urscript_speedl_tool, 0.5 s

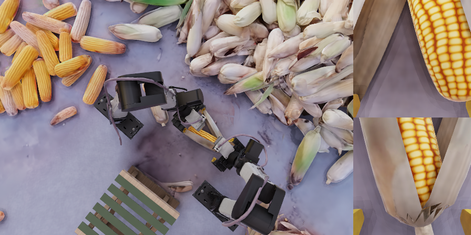R 185 1149 -28, -34 89 30, 68 1 74, 89. L 59 1153 106, 41 84 -35, -67 2 -74, 93. Camera 1186, -1 99 10, 100 1 0

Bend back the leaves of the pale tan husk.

speedl(in_tool([0.000, 0.000, 0.000, 0.00, 0.00, 0.00]), a=5) # right
rq_move(12) # right
speedl(in_tool([0.000, -0.001, 0.000, 0.00, 0.00, 0.00]), a=5) # left
rq_move(0) # left
